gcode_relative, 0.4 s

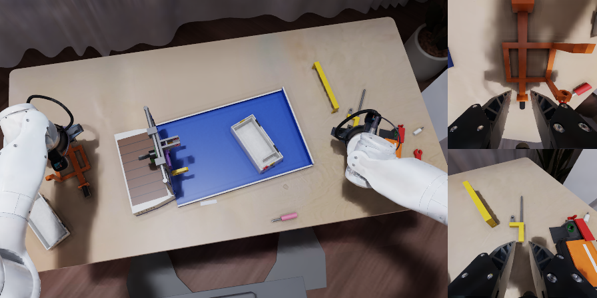R 483 -393 37, 55 -27 -79, -46 -89 -1, 23. L 564 395 44, 24 8 -97, -32 95 0, 31. Camera 172 15 999, 31 -4 -95, -14 -99 0

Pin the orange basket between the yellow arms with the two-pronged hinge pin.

T1 G91 G1 X9.9 Y-4.4 Z-13.0 A0.0 B0.0 C0.0 S22.4
T2 G91 G1 X5.3 Y1.8 Z-16.4 A-0.1 B-0.1 C0.0 S31.9
